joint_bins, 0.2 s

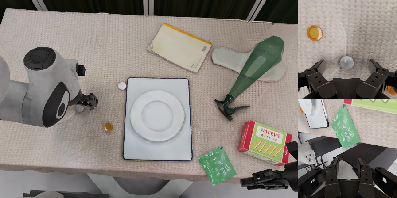R joints -26 4 -29 -162 20 116 -115, 133 -341 64, -17 75 -64, -13 -66 -74, 37. L joints -9 7 2 -164 0 171 -54, 348 211 21, 0 0 -100, 4 -100 0, 85. Camera 82 -50 825, 36 3 -93, 7 -100 0

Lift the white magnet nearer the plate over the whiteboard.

111 151 125 134 147 117 97 110 128 128 128 128 128 128 128 254
